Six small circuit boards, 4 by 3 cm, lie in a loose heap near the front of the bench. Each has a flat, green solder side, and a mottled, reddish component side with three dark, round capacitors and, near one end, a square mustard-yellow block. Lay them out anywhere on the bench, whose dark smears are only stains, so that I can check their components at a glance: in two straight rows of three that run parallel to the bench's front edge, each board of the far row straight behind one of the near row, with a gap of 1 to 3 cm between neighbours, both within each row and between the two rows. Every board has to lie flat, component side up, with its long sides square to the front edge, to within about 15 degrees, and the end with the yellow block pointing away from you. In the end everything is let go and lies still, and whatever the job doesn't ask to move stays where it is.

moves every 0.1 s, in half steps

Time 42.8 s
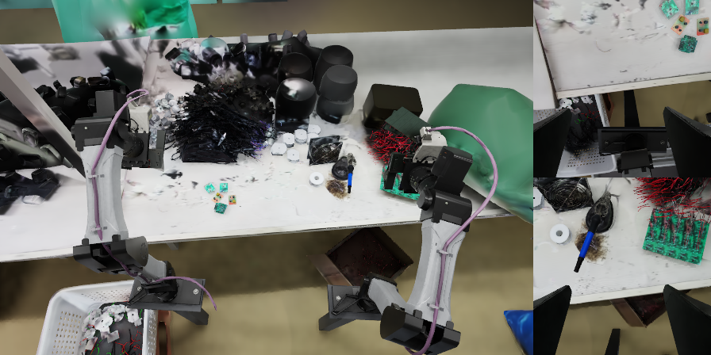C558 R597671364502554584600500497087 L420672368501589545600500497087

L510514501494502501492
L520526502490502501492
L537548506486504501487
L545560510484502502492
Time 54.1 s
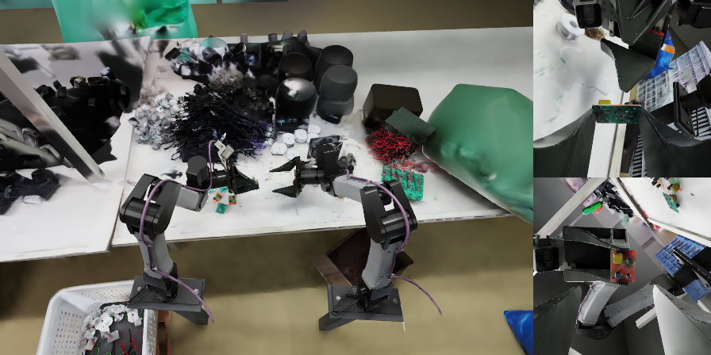C558 R509714383409536519517576437068 L496714380597504524520431430040

R478516480481494510500 L505502489494504499490
R480514478482494506500 L503504492
R478510478488496503500 L503504494
R476506480492496503500 L504502496
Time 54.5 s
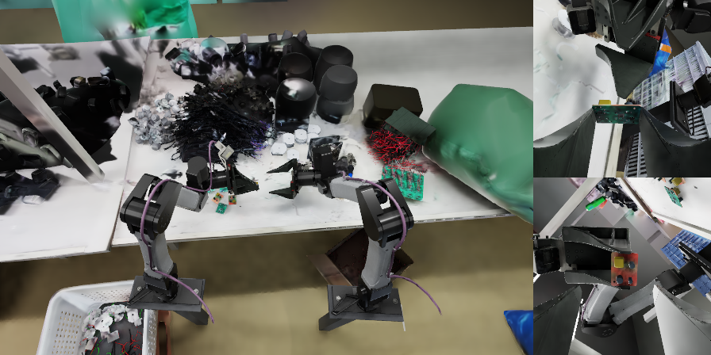C558 R506715382407534516515573433068 L496714379597504523519429432040

R482508484492496503500
R489510487494496501500
R493512491494498501500
R493512489
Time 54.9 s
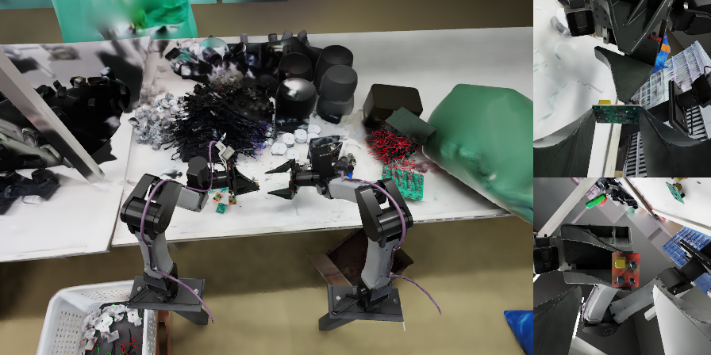C558 R505715381407533515515573433068 L496714379597504522519429432040

R493512489494498501500
R493514489494496501500
R495512490
R497506494
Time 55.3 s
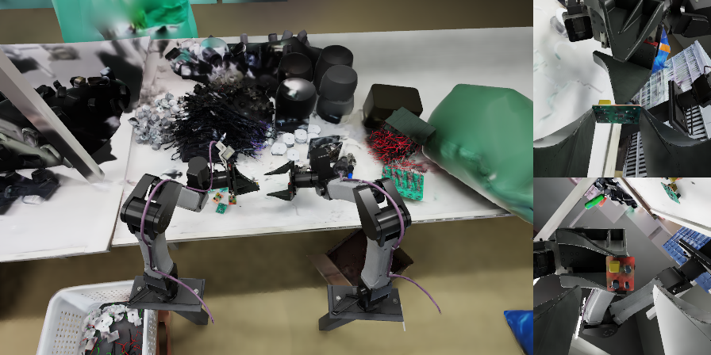C558 R504717381407534514515571431068 L496714379597504522518429432040

R497498494
R498498496
hold
hold
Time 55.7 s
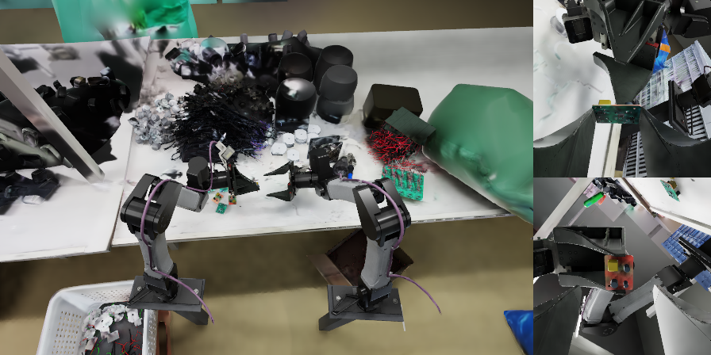C558 R504716380407533513515571431068 L496714379597504522518429432040

hold
hold
hold
R494500499
R487500495500500498500
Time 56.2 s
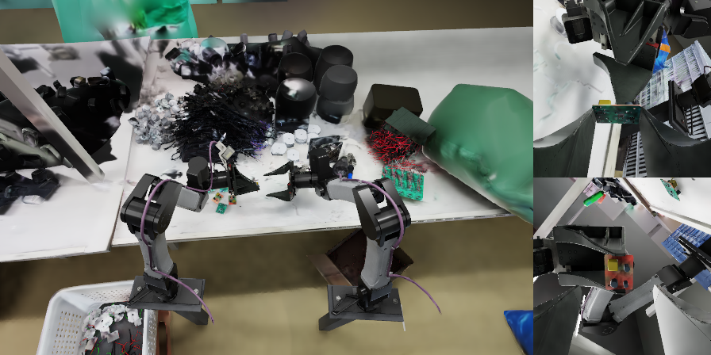C558 R504716380406533513515571431068 L496714379597504522518429432040

R477502494
R476502496
R478502502
R487502507502506498500
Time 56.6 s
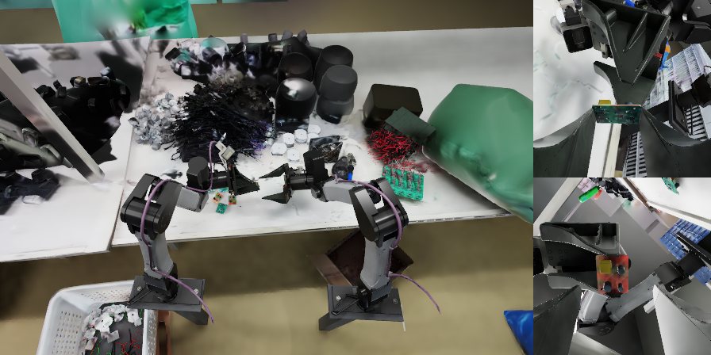C558 R500716377406533510517570431068 L496714379597504522518429432040

R487500509502506498500
R487502509502506496500
R489502509502506496500
R489500511502506498500
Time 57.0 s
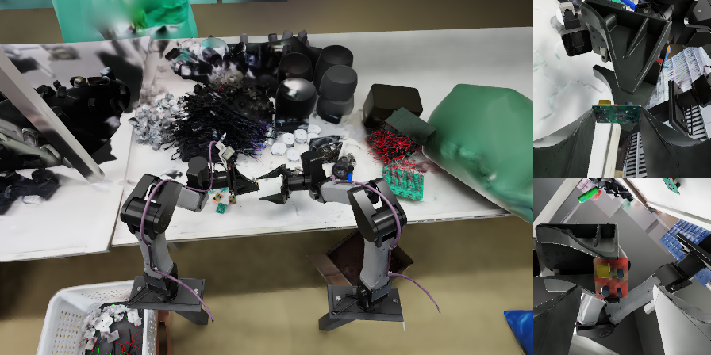C558 R498717377406533510517570431068 L496714379597504522518429432040

R489498511502506498500
R491498511502506498500
R491498511502506498500
R495498513504506498500
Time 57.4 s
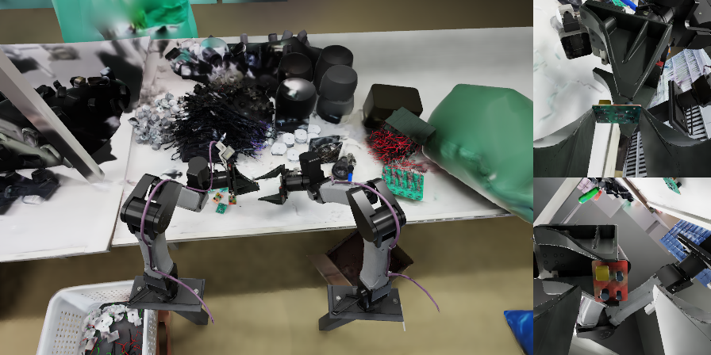C558 R497717376406533510517570431068 L496714379597504522518429432040

R497498514504506498500
R497498514504506498500
R497498514504504498500
R497498512
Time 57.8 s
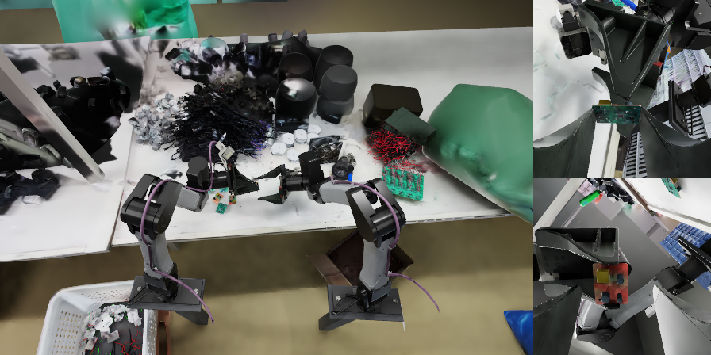C558 R496717377407534512517570431068 L496714379597504522518429432040

R497494510
R497492508
R498492504
R500496500
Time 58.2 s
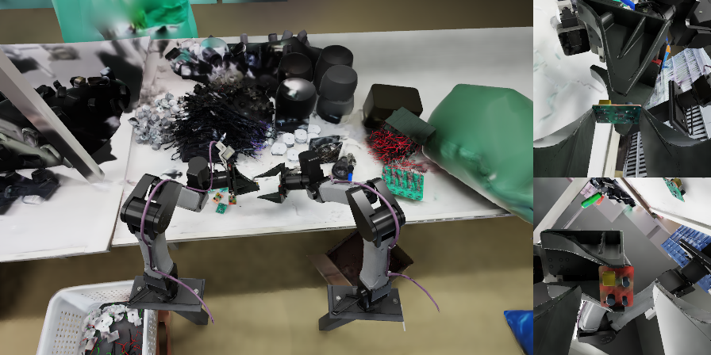C558 R496717378407534513516571431068 L496714379597504522518429432040

hold
hold
hold
hold
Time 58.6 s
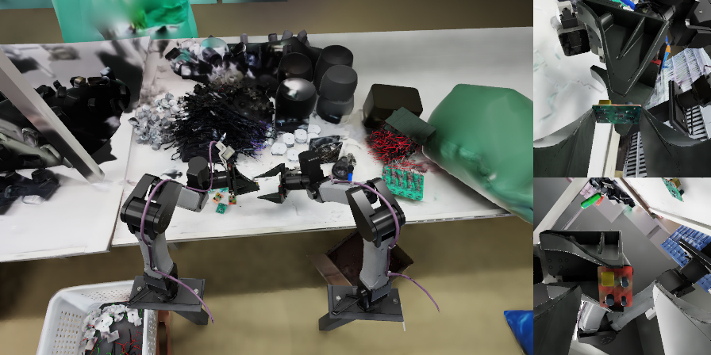C558 R496717378407534513517570431068 L496714379597504522518429432040

R500496500500500502460
R500496500500500502460
R500496500500500500461
R500498500500500500480
